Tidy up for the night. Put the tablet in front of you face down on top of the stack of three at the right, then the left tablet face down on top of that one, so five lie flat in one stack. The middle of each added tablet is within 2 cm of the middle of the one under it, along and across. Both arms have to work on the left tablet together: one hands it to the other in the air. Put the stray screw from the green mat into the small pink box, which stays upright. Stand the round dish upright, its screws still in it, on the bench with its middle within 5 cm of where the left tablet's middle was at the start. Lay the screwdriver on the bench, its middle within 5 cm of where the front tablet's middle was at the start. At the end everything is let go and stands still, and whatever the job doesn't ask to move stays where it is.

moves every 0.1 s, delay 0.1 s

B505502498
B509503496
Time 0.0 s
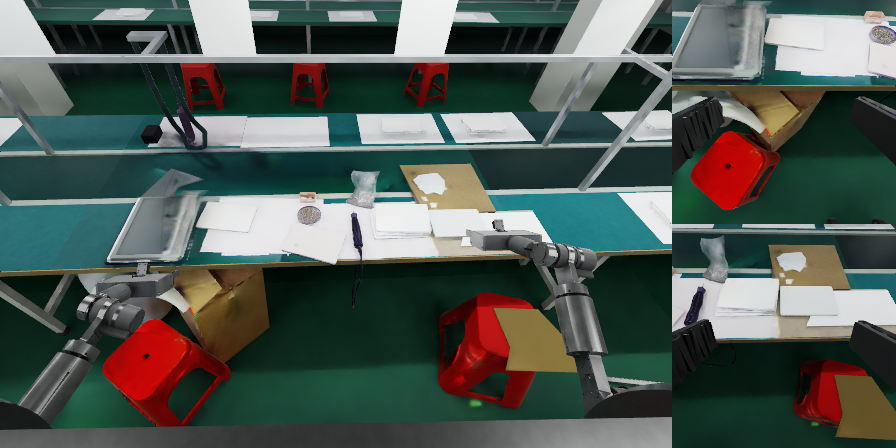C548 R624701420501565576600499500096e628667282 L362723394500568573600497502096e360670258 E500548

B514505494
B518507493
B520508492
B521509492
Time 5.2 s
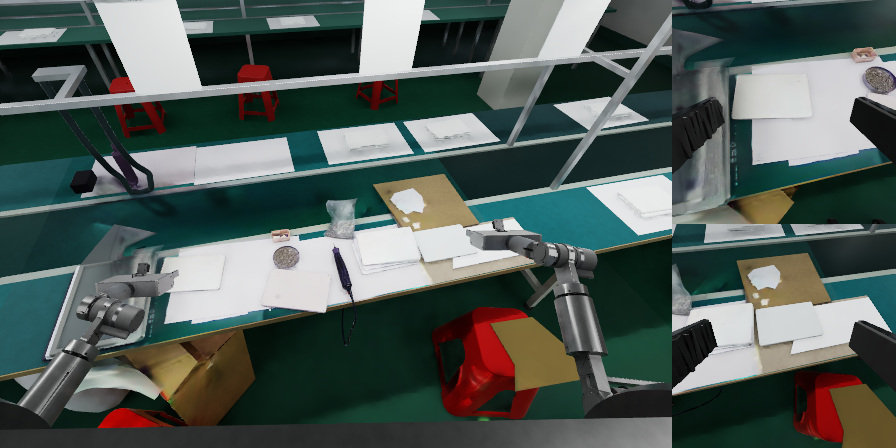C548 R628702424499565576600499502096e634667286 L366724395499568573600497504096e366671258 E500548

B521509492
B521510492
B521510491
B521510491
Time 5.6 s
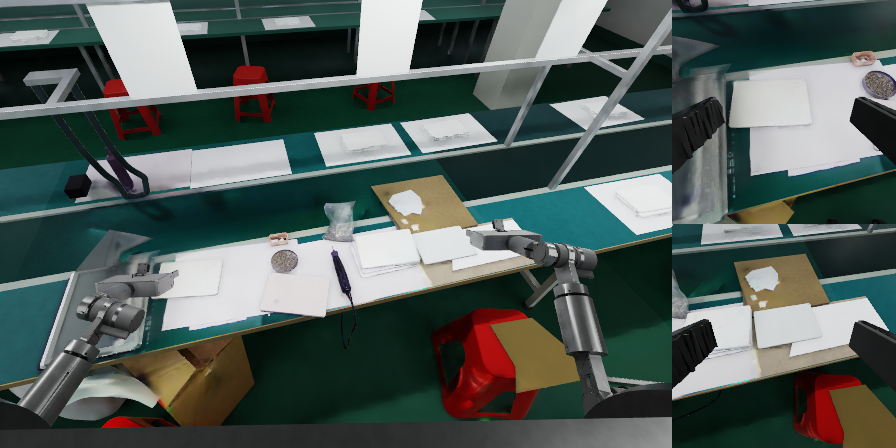C548 R626701429499565576600499503096e633666291 L364723397499568573600497505096e366670260 E500548

B521510491
B520510491
B520510492
B520510492
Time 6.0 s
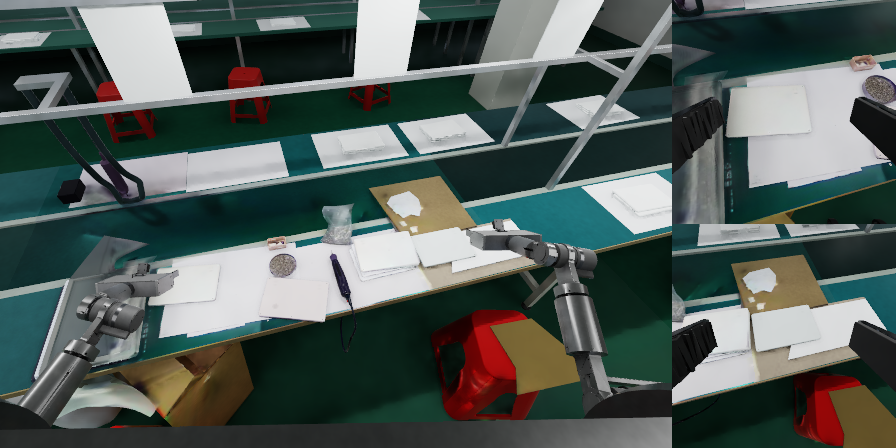C548 R626702423499565576600499503096e634667285 L365724392499568573600497505096e366671255 E500548

B520510492
B521510492
B521510491
B521510491
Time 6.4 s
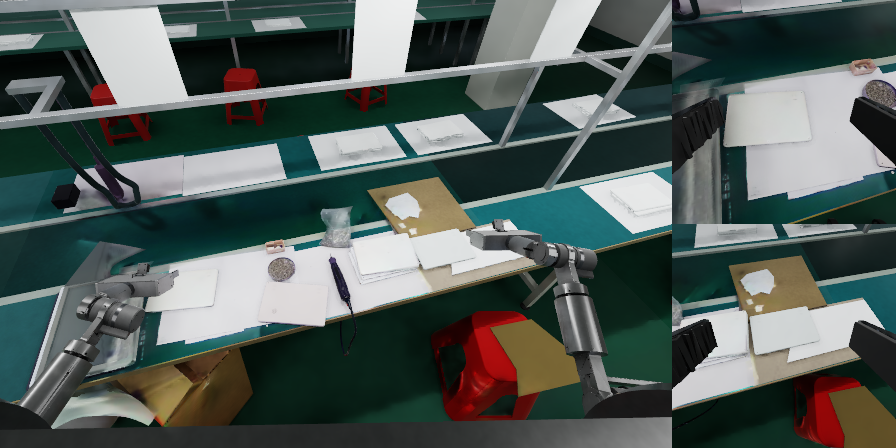C549 R628704418500565576600499502096e634670280 L366726389499568573600497504096e366673252 E500548

B521510491
B520510491
B520510491
B520510492
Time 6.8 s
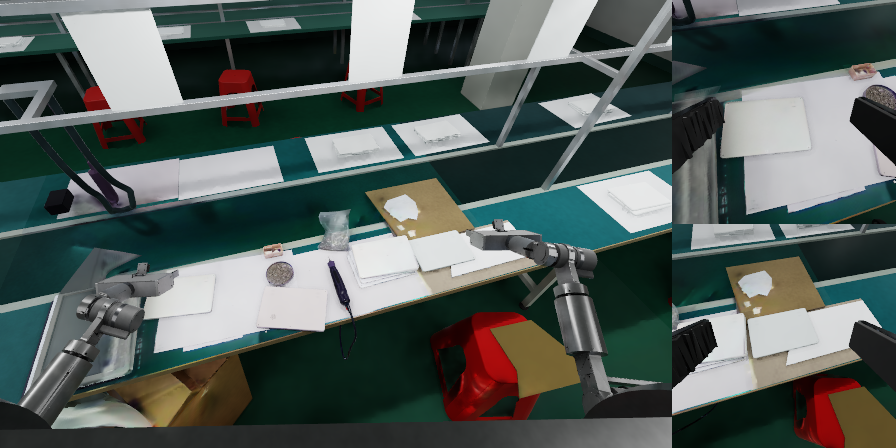C548 R631701423500565576600499502096e637667285 L369723394499568573600497504096e369670257 E500548

B520510492
B521510492
B521510492
B521510491
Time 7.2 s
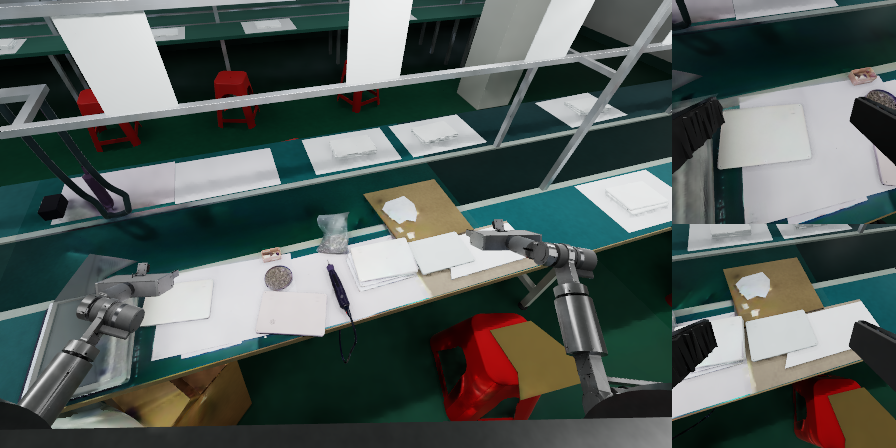C548 R632697427500565576600499501096e637663288 L370719398500568573600497503096e369666261 E500548

B521510491
B520510491
B520510491
B520510492
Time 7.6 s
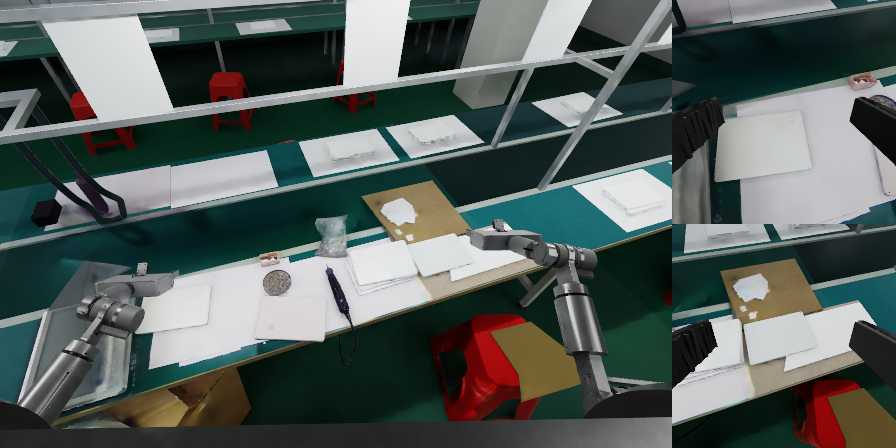C549 R628698422500565576600499502096e634664284 L367720393499568573600497504096e366667255 E500548

B520510492
B520510491
B520510491
B520510491
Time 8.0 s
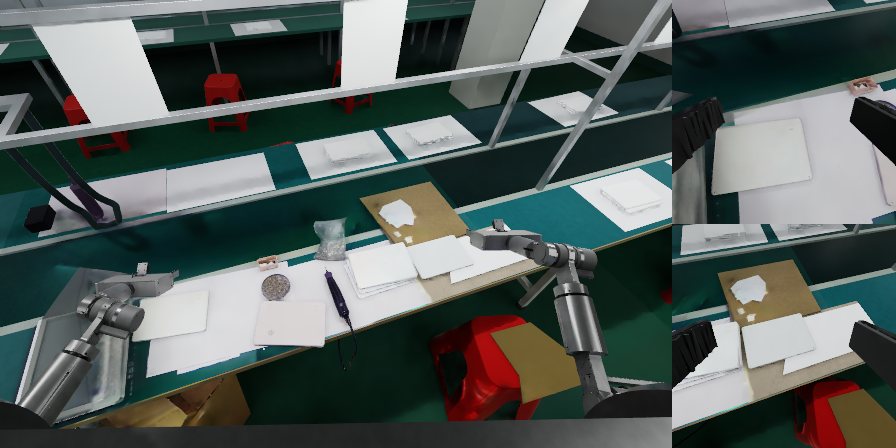C549 R626700424498565576600499503096e634666286 L364723391498568573600497505096e366669253 E500548

B521510491
B521510492
B521510492
B521510492
